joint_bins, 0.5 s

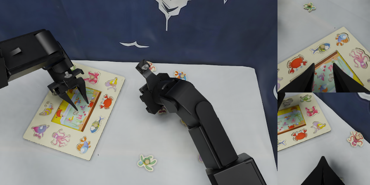R joints -21 11 26 -93 -26 21 63, 458 -22 80, 45 54 -71, 76 -65 0, 0. L joints 72 -28 -101 63 -34 -63 71, 417 160 67, -55 -45 -70, -64 77 0, 34. Camera 96 -21 747, 47 1 -88, 3 -100 0

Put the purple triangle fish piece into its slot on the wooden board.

128 128 128 128 128 128 128 0 123 127 131 132 133 126 117 90
